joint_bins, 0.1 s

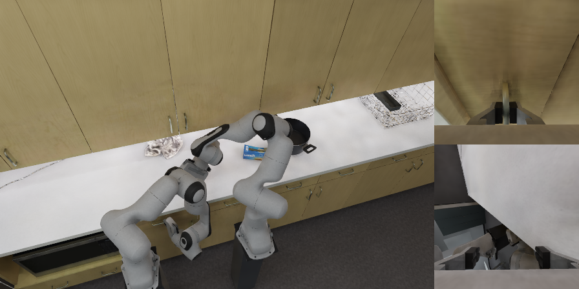R joints -47 44 65 -144 25 144 22, 332 -20 108, -45 70 -55, 5 -60 -80, 77. L joints -58 73 -11 -127 88 82 -63, 244 145 -115, 89 46 -3, -4 1 -100, 8. Camera -616 84 1541, 62 -18 -76, -28 -96 0

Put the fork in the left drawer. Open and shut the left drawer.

109 131 130 125 120 129 108 255 129 127 130 128 130 129 129 0
